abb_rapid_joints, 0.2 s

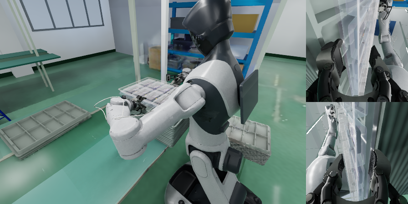R joints -39 -24 34 -85 63 -8 75, 386 -189 220, -2 99 -16, 1 -16 -99, 46. L joints 50 -9 -41 -112 -62 -3 -51, 350 168 251, 15 -93 -34, 4 -33 94, 44. Camera -245 710 764, 58 -61 -54, -73 -69 0
T_ROB_R: MoveAbsJ [-38.5,-23.8,34.3,-85.4,62.6,-8.3,74.5], vmax, fine, tool0;
T_ROB_R: g_MoveTo 45.8;
T_ROB_L: MoveAbsJ [49.6,-8.6,-41.4,-111.7,-62.0,-3.3,-50.7], vmax, fine, tool0;
T_ROB_L: g_MoveTo 43.6;

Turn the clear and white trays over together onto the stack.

T_ROB_R: MoveAbsJ [-38.4,-23.7,34.2,-85.8,62.8,-8.5,74.2], vmax, fine, tool0;
T_ROB_R: g_MoveTo 0.0;
T_ROB_L: MoveAbsJ [49.6,-8.5,-41.5,-111.7,-62.2,-3.7,-50.5], vmax, fine, tool0;
T_ROB_L: g_MoveTo 0.0;
